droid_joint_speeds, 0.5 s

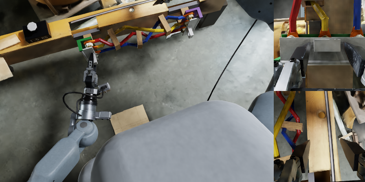R joints -14 39 -12 89 1 -26 -79, 534 -202 398, 18 48 -86, 98 -10 15, 51. L joints 63 -46 29 -95 50 26 -36, 439 79 280, 91 -41 0, 0 0 -100, 51. Camera 101 23 1206, 16 -6 -98, -35 -94 0

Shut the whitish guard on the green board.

[0.33, 0.11, -0.33, -0.33, 0.17, 0.06, -0.09, 0.51, 0.01, 0.00, -0.01, 0.00, 0.01, 0.00, 0.00, 0.50]
